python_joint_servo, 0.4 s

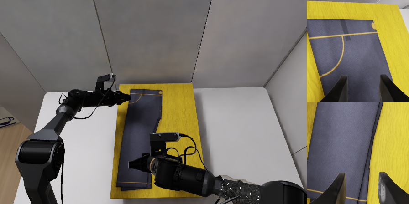R joints 70 94 -77 -26 61 75, 209 16 229, 43 17 -89, 10 -98 -14, 29. L joints -4 119 -85 -69 48 51, 490 123 176, 40 -72 -57, -34 -69 64, 29. Camera -12 15 941, 53 -1 -85, -2 -100 0
right.servo_j([1.214, 1.642, -1.336, -0.451, 1.057, 1.308])
right.gripper.move(0.029)
left.servo_j([-0.063, 2.072, -1.479, -1.210, 0.831, 0.891])
left.gripper.move(0.029)

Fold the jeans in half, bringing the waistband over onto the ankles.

right.servo_j([1.136, 1.519, -1.178, -0.509, 1.052, 1.275])
right.gripper.move(0.030)
left.servo_j([-0.114, 2.151, -1.630, -1.087, 0.852, 0.963])
left.gripper.move(0.030)
